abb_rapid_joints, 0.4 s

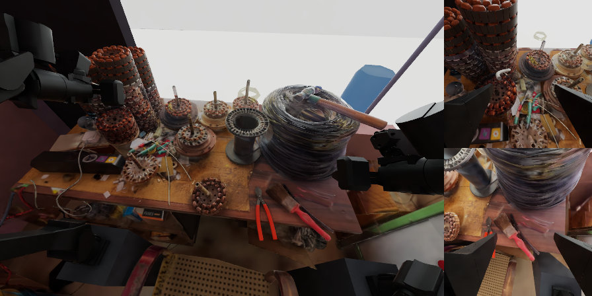R joints 43 60 67 -69 11 35, 195 -266 232, 48 17 -86, 12 -98 -13, 80. L joints 0 69 74 -43 0 -1, 353 399 302, 79 0 -62, 0 -100 1, 86. Camera -34 17 569, 64 7 -76, 11 -99 0
T_ROB_R: MoveAbsJ [42.7,59.7,67.0,-68.8,11.4,35.1], vmax, fine, tool0;
T_ROB_R: g_MoveTo 80.2;
T_ROB_L: MoveAbsJ [-0.1,69.1,74.3,-43.4,-0.1,-0.6], vmax, fine, tool0;
T_ROB_L: g_MoveTo 86.0;

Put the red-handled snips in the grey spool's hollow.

T_ROB_R: MoveAbsJ [69.0,70.1,63.3,-63.9,15.9,51.2], vmax, fine, tool0;
T_ROB_R: g_MoveTo 79.9;
